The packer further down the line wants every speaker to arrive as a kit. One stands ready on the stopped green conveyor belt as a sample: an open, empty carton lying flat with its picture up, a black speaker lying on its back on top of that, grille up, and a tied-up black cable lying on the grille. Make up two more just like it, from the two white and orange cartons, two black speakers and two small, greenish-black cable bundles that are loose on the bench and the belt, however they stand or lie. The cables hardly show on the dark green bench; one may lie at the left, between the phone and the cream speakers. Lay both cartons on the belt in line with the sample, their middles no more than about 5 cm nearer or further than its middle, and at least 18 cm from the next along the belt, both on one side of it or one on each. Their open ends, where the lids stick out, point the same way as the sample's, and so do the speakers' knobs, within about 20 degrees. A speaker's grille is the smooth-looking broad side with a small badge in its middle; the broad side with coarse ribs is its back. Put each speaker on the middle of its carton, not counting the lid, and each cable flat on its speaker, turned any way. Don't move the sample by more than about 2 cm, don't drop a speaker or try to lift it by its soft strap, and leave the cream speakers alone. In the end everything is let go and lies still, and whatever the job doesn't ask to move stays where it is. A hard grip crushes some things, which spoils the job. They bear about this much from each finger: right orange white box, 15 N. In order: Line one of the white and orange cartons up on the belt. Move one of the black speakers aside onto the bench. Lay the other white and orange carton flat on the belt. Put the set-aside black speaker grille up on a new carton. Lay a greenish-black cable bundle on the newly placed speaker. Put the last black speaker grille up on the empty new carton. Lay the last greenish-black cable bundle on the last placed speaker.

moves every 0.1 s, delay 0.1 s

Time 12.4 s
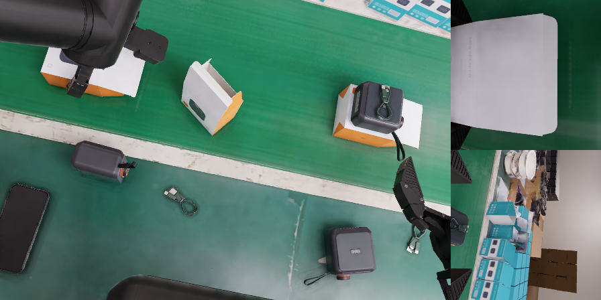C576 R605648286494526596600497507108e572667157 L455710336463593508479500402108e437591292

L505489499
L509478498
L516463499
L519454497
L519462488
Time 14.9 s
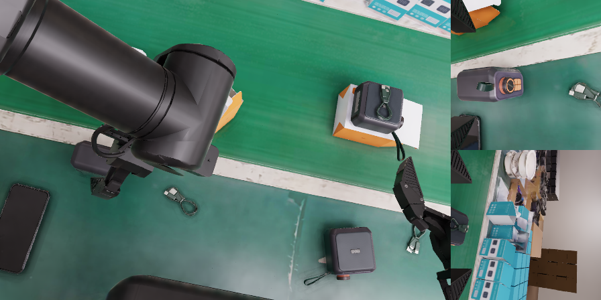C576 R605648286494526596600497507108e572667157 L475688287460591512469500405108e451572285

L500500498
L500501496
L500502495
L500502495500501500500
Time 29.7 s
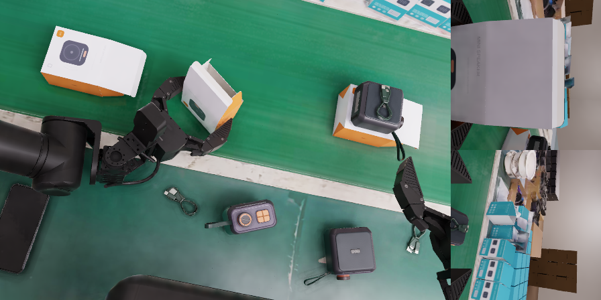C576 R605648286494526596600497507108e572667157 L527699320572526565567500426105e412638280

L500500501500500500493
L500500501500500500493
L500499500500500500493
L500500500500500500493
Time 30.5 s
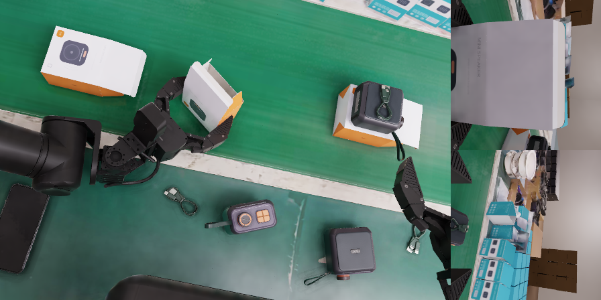C576 R605648286494526596600497507108e572667157 L527699320572526565567500426098e412637281

L499478501
L499472500
L500477500
L500485499
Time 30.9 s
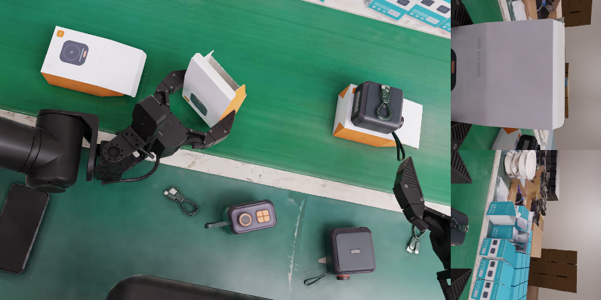C576 R605648286494526596600497507108e572667157 L527691321572526565567500426098e409633281

L499494500
hold
hold
hold
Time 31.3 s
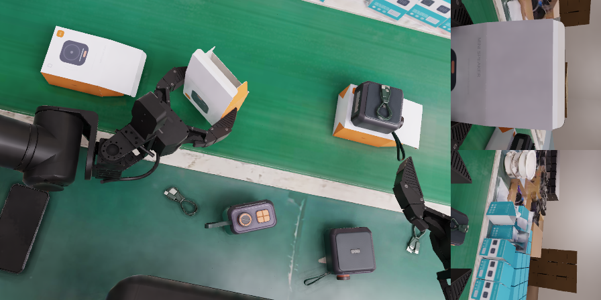C576 R605648286494526596600497507108e572667157 L527688321572525565567500426098e408630281

L499502500498501502500
L498503500497502504500
L497501501494506507500
L495503501491509511500
L494499504492509512500
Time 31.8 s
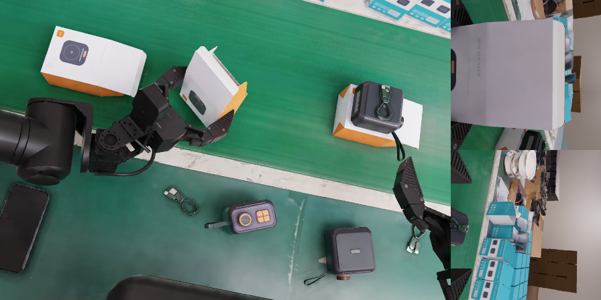C576 R605648286494526596600497507108e572667157 L526690321573537558563499422098e406625282

L495500502492510513500
L494500502492510513500
L493499504492510513500
L493501504493510514500
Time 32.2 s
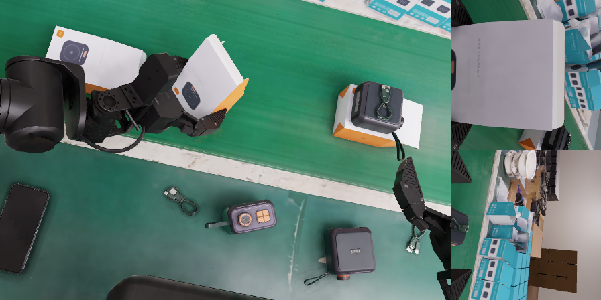C576 R605648286494526596600497507108e572667157 L523692321571557541551499414098e404612283

L494501505494510515500
L494500505494510515500
L494499506495509514500
L494500506496509514500
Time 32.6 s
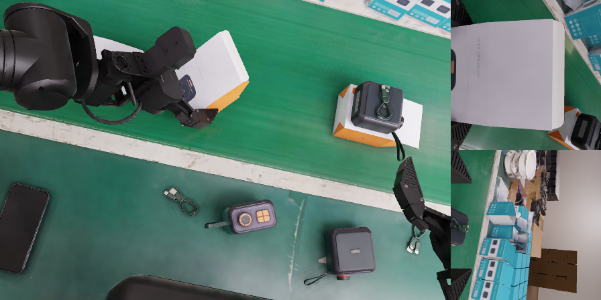C576 R605648286494526596600497507108e572667157 L520694321561575524537499407098e410600286

L494501504495510515500
L494501505496509516500
L493501506497509516500
L493502504497509516500
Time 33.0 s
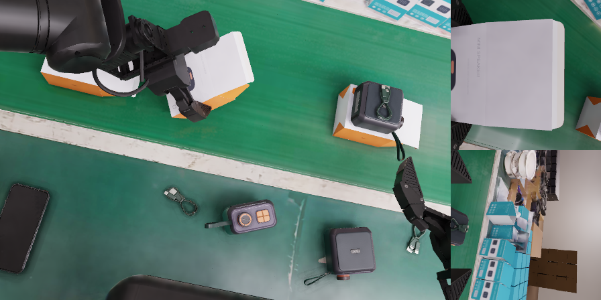C576 R605648286494526596600497507108e572667157 L518695322545588511523500403098e423591289

L492502505497509516500
L492502504497509516500
L492502505498509516500
L492503504499509516500
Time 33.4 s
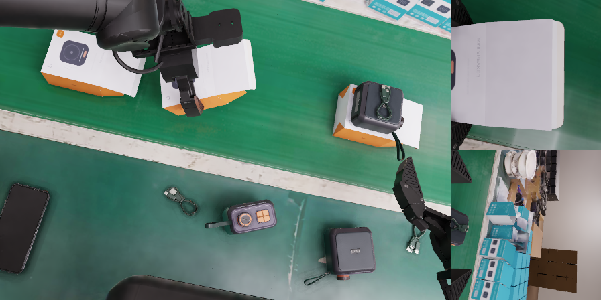C576 R605648286494526596600497507108e572667157 L515697323524597502509500400098e439585291

L492503504500509517500
L491503503500509517500
L492502503501509516500
L491503504501509516500e529511497
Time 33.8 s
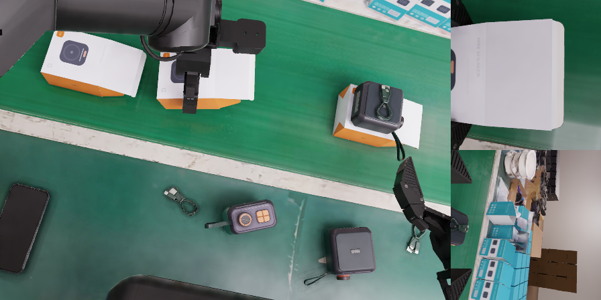C576 R605648286494526596600497507108e572667157 L512698325501600500494500400098e456584289

L492503503501509517500e523519500
L497511497500506513500
L500516495500505510500
L498512495499502505500
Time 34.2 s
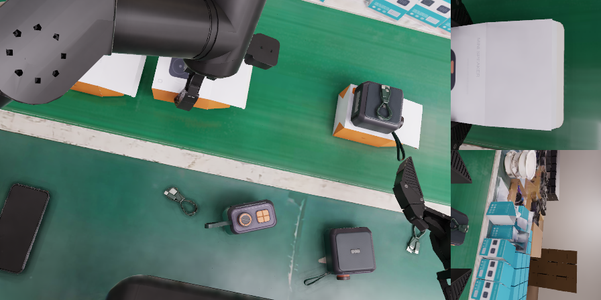C576 R605648286494526596600497507108e572667157 L508700328478597506481502402098e465591289

L502512492498500501500
L499510497
L499511496499500501500e497517503
L500508497e496516503
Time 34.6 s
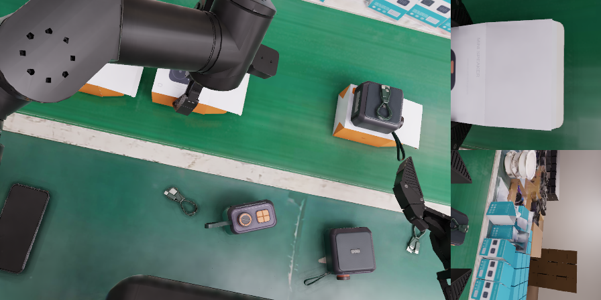C576 R605648286494526596600497507108e572667157 L508705327475597507479501402099e466598290

L501509492
L500507495
L499506498
L500506498e496513502
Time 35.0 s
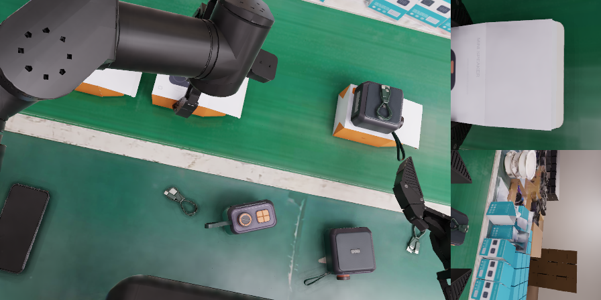C576 R605648286494526596600497507108e572667157 L508708326475597506479501402099e465602291

L500505498e495514502
L500505493498499500514
L500501495498499500510
L499500496499499500508
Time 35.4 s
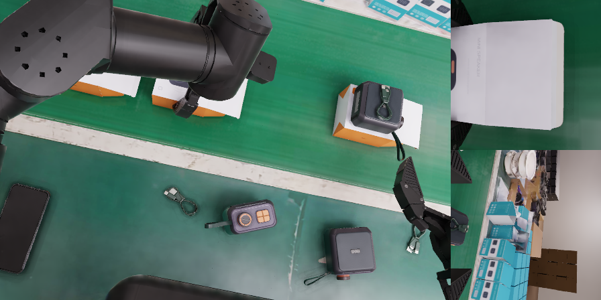C576 R605648286494526596600497507108e572667157 L508710327475597506479501402102e464606292

L500500497
L500500497
L500500498
hold
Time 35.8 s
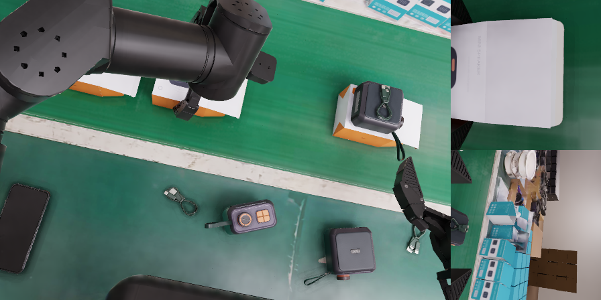C576 R605648286494526596600497507108e572667157 L508710326475597506479501402108e464605292

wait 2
L503488499
L506476498
L512461499
L514453498500502499500
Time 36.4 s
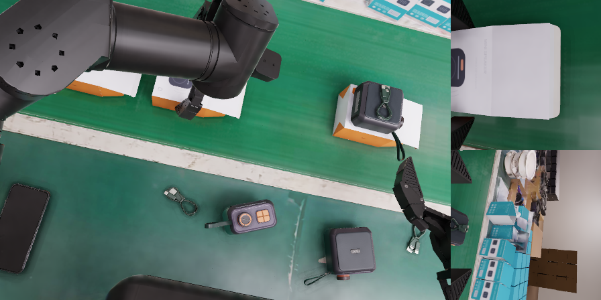C576 R605648286494526596600497507108e572667157 L509703325475597505480499402108e464602291

L514466493500506495500e487482501
L511483488499509492500e476494505
L510496478496512490500
L514498476496514488500
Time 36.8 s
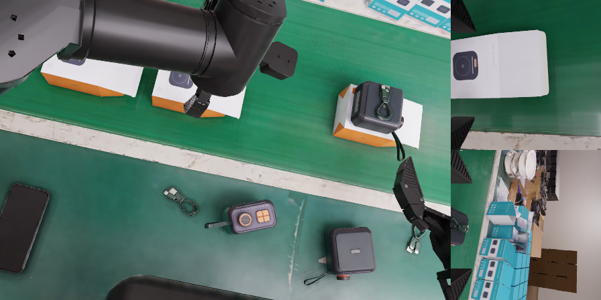C576 R605648286494526596600497507108e572667157 L514692321483598505471500404108e458596292

L513499475495515488500
L512499474495515488500
L512499475494515489500
L512499474493515489500
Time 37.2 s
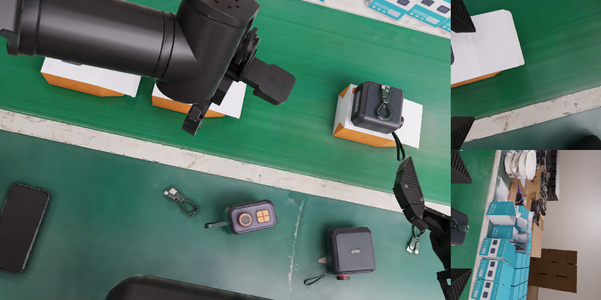C576 R605648286494526596600497507108e572667157 L520692311501600499451500413108e447596293

L511500475493514489500e478511501
L511500474492514490500
L512499473491514490500
L511499475491514491500
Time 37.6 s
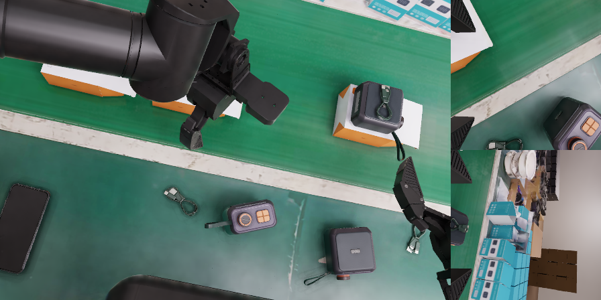C576 R605648286494526596600497507108e572667157 L525691300515598487434500425108e439600294

L510500476490514491500
L511500476490514491500
L511500477490514492500
L512499477490514493500
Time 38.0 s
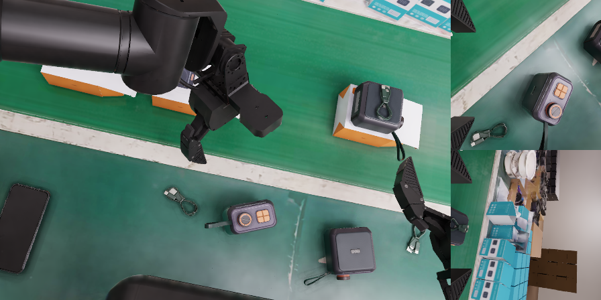C576 R605648286494526596600497507108e572667157 L530691289523592469419500442108e437606294

L512500477489514494500
L512500477488514494500
L512501477488513494500
L511500478489512495500
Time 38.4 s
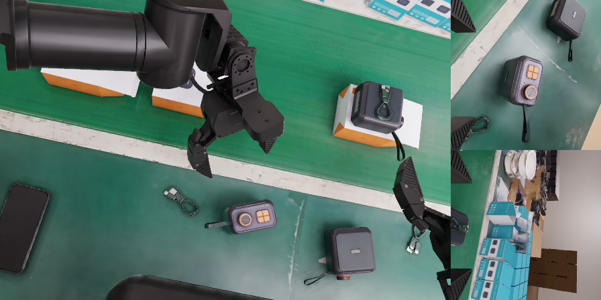C576 R605648286494526596600497507108e572667157 L535690279522583449408500461108e443614294

L507500487493508497500
L506502490495505498500
L506503488495505499500
L505504486495505499500
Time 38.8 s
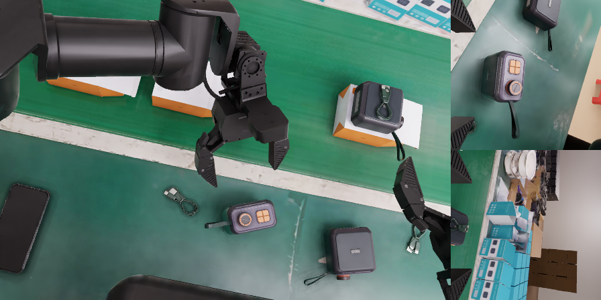C576 R605648286494526596600497507108e572667157 L538690273518576438404500472108e449620293

L504503490496504499500
L503502493497504499500
L503501495498503499500
L503501496
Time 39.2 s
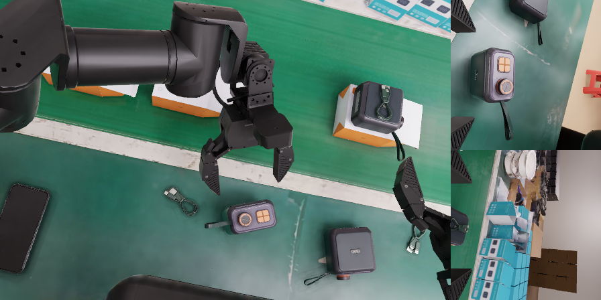C576 R605648286494526596600497507108e572667157 L539691268515573433402500478108e453624292

L502502495499501500500
L502502494498502499500e504511497
L502503494498502499500e504512496
L502502496
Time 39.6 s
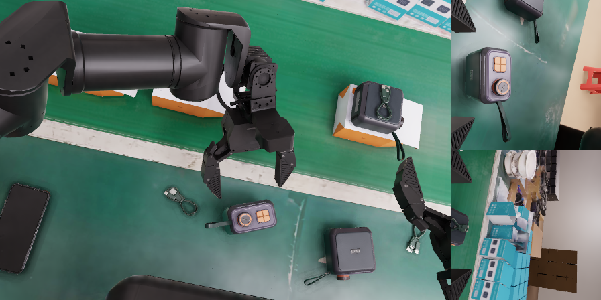C576 R605648286494526596600497507108e572667157 L540692266514571431402500480108e455626291

L501500498
hold
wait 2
L501507493
L502514487
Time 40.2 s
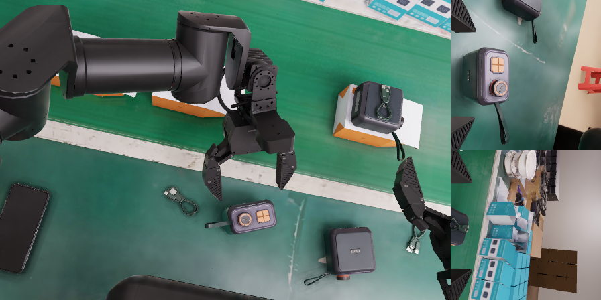C576 R605648286494526596600497507108e572667157 L540693265514571431402501481108e455628291

L502520480
L502522478
L501519481
L501514486
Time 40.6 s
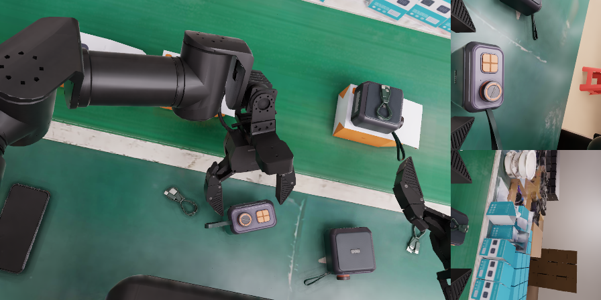C576 R605648286494526596600497507108e572667157 L542700258514571431402501481108e456631290

L501510491
L501508492e501511496
L500506494e500511496
L501503494
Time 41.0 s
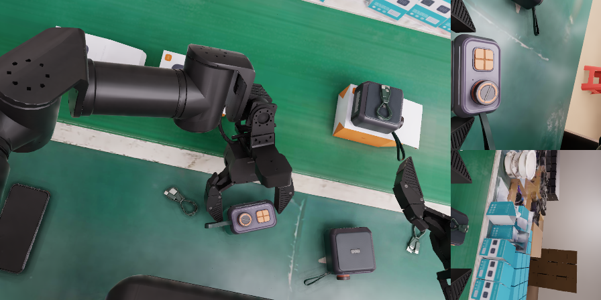C576 R605648286494526596600497507108e572667157 L542704255514571431402500481108e456634289

L500501499499500500466
L500501500499500500466
L500500500500500500471
L500500499500500500485
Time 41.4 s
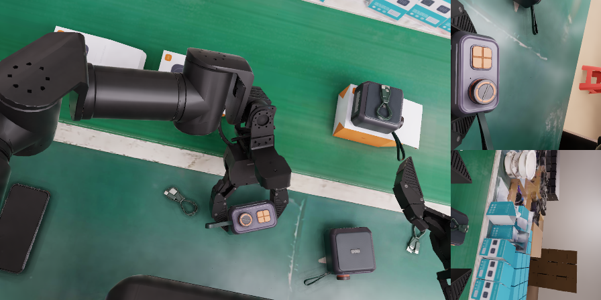C576 R605648286494526596600497507108e572667157 L542704254514571430402500481089e456636288

L500500499500500500486
L500500500500500500486
L500495500
L500489500
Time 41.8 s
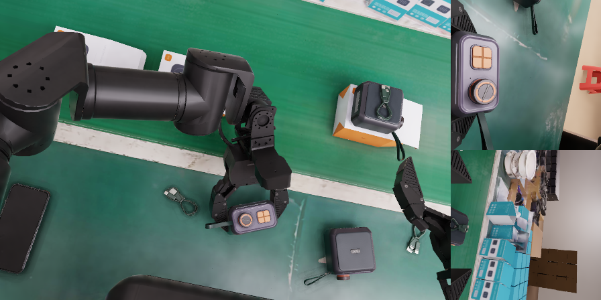C576 R605648286494526596600497507108e572667157 L542704254514571430402500481089e456635288

L501478501
L501470501
L501475501
L500484501
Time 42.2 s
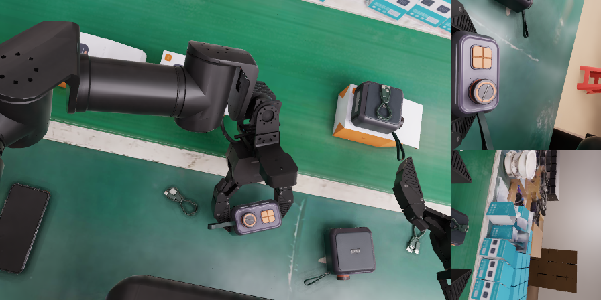C576 R605648286494526596600497507108e572667157 L542696254514570430402500481089e455631290

L499493501
L500496501
L500498501
L500498501e499504499
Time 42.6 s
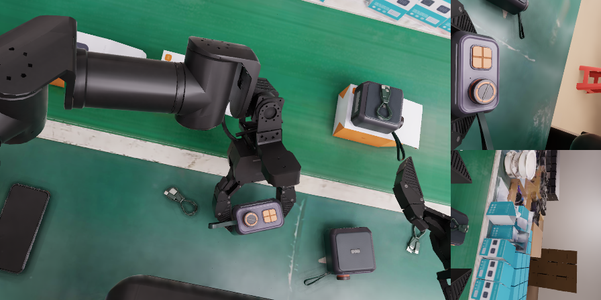C576 R605648286494526596600497507108e572667157 L542694254514571430402500481089e454630290

L500498501
hold
hold
hold
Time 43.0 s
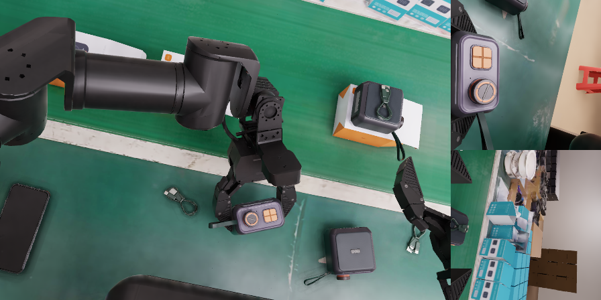C576 R605648286494526596600497507108e572667157 L542693254514571430402500481089e453630290

hold
L499489501
L498478502501500500490
L492477510506497501490
L484483517509493502490
L477491522511491502490
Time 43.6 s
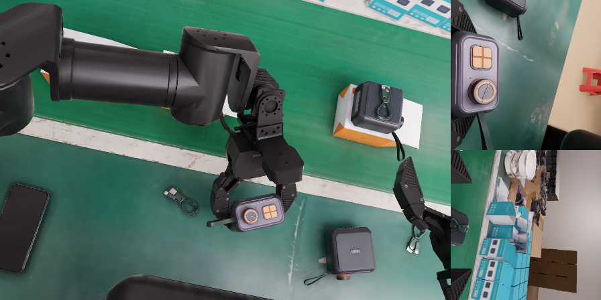C576 R605648286494526596600497507108e572667157 L540687257515574434403499477089e449625292

L475497524513491503490
L481500517510494503490
L481499517509494503490
L476501522511492504490
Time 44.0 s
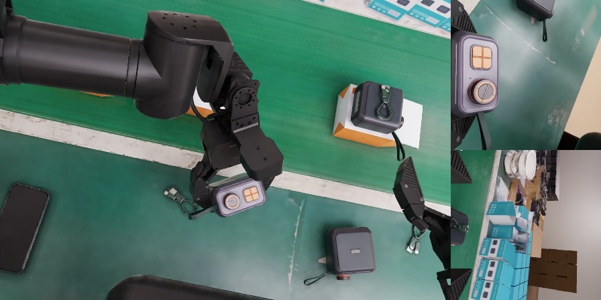C576 R605648286494526596600497507108e572667157 L531685265519584449406500466089e437616293

L480500519510493504490
L481499517509493504490
L476500522511492505490
L480500519509493504490
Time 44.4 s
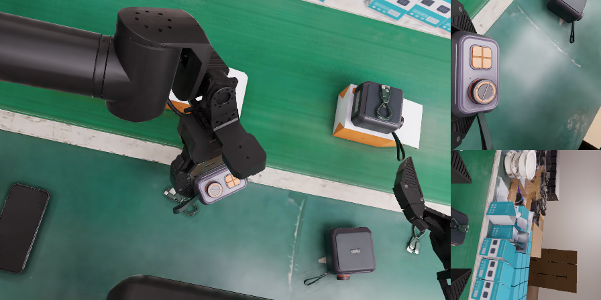C576 R605648286494526596600497507108e572667157 L522685274518591463411500455089e429610293

L481499517509493505490
L476500522511491507490
L481499519509493505490
L481499519508494505490
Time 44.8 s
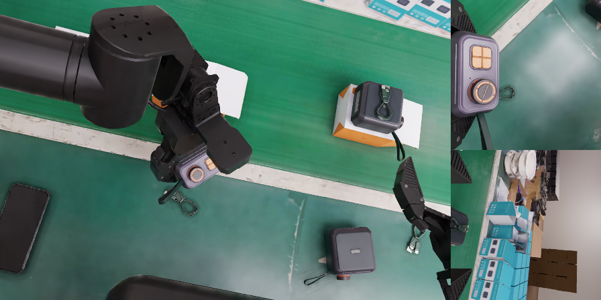C576 R605648286494526596600497507108e572667157 L513685282514597478417499445089e423604291

L476500524510491507490
L481500519508493506490e496483497
L481500518508494506490e499483497
L475500524510491508490
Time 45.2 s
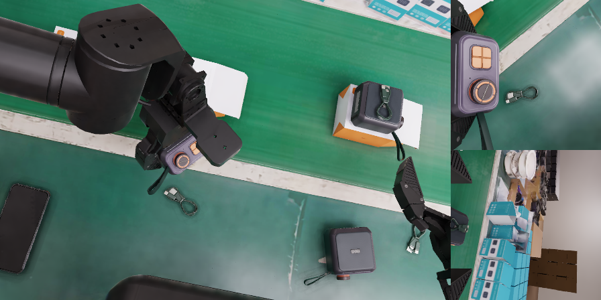C576 R605648286494526596600497507108e572667157 L505685289507599490423499436089e421598290

L480499519508493506490
L481499519508493507490
L476499524509491509490
L481499519507493507490
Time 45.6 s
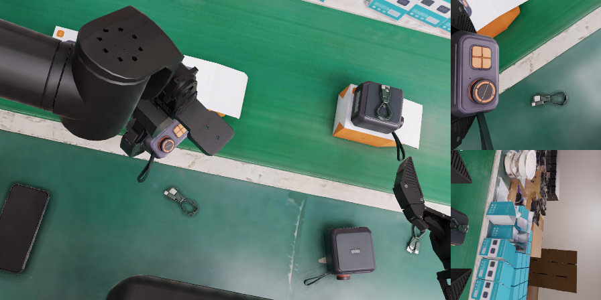C576 R605648286494526596600497507108e572667157 L496685298496600503431500427089e421594290

L480500519507493507490
L475500523508491510490
L480499518506493508490
L481499519506493508490
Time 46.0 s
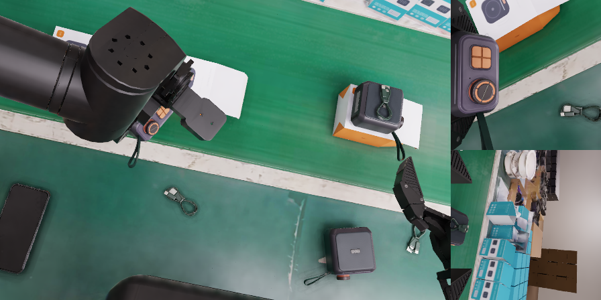C576 R605648286494526596600497507108e572667157 L487685306484598512440500420089e424590290

L475499524507491510490
L480499520506493508490
L479499520506492509490
L475499524506491511490
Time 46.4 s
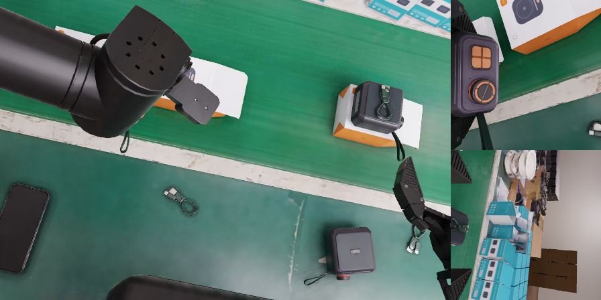C576 R605648286494526596600497507108e572667157 L478685313471594517449500414089e428587290

L480499521505493509490
L479499521505492509490
L475498524506490511490
L479498520505492509490e519494500
